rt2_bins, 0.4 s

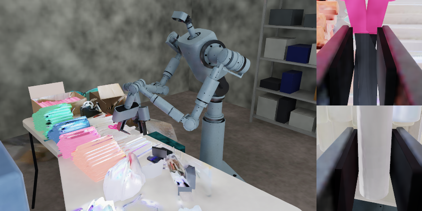R 496 45 105, -12 21 -97, 42 -87 -25, 19. L 656 110 193, 20 -41 -89, -90 -43 0, 14. Base. Head 0 63. Camera 904 1623 887, -29 -89 -34, -95 31 0

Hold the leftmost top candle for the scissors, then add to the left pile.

0 128 128 127 128 128 128 162 128 128 128 128 128 128 255 128 128 128 128 128
